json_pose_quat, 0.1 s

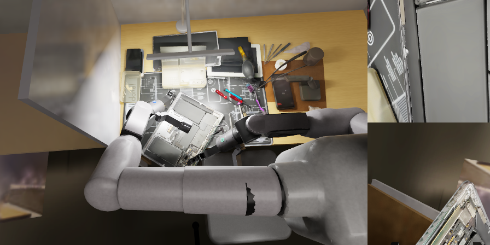R 118 303 25, -21 62 -75, -23 72 66, 70. L 402 375 10, 58 -42 -70, -55 42 -72, 0. Camera 12 361 899, 29 -2 -96, -8 -100 0
{"right": {"position": [0.118, 0.303, 0.025], "rotation": [0.059, 0.148, -0.924, -0.347], "gripper": 0.070}, "left": {"position": [0.402, 0.375, 0.010], "rotation": [0.180, -0.412, 0.824, -0.345], "gripper": 0.000}}

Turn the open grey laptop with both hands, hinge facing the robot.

{"right": {"position": [0.119, 0.309, 0.029], "rotation": [0.058, 0.144, -0.919, -0.364]}, "left": {"position": [0.401, 0.358, 0.010], "rotation": [0.165, -0.388, 0.834, -0.357]}}
